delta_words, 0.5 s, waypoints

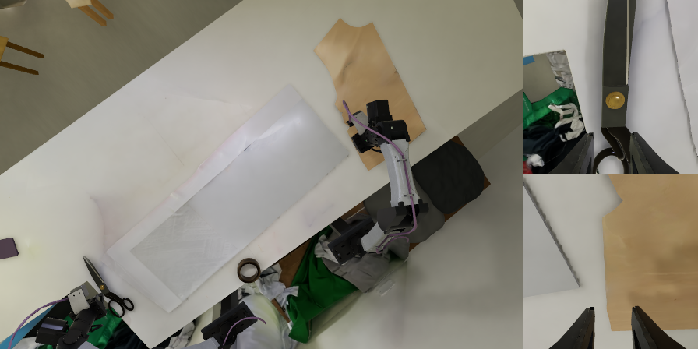R 463 1085 -58, 9 98 -17, 87 1 49, 24. L -498 1087 -621, -5 99 12, 90 -1 44, 24. Camera 1159, 9 98 -16, 100 -9 0

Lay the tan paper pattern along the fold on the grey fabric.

R left 1 down 39 cw 1 open 9 L right 7 down 40 near 7 cw 2 open 29
